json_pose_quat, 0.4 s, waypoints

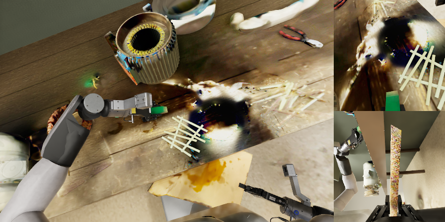R 100 -187 -47, 62 78 -6, -9 -1 -100, 13. L 453 31 69, 4 -66 -75, -94 22 -25, 29. Camera 150 -35 719, 40 4 -91, -26 -95 -16
{"right": {"position": [0.100, -0.187, -0.047], "rotation": [0.654, -0.681, 0.261, -0.203], "gripper": 0.013}, "left": {"position": [0.453, 0.031, 0.069], "rotation": [0.188, 0.550, -0.757, 0.299], "gripper": 0.029}}

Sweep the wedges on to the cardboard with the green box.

{"right": {"rotation": [0.654, -0.681, 0.260, -0.203], "gripper": 0.000}, "left": {"position": [0.456, -0.047, 0.044], "rotation": [0.162, 0.641, -0.736, 0.145], "gripper": 0.000}}
